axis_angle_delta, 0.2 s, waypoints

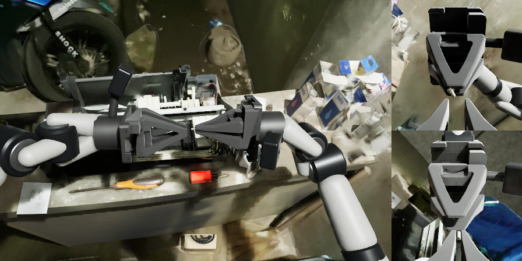R 439 -22 277, 1 100 0, 65 0 76, 4. L 437 15 276, -2 -100 0, -77 1 64, 11. Camera 212 35 713, 46 -9 -88, -7 -100 7

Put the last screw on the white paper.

right position: 0.0 0.3 0.3; rotation: -0.39 -0.81 0.43 0.4; gripper: 0.0
left position: 0.2 0.0 0.1; rotation: -0.20 0.26 0.94 0.3; gripper: 1.2
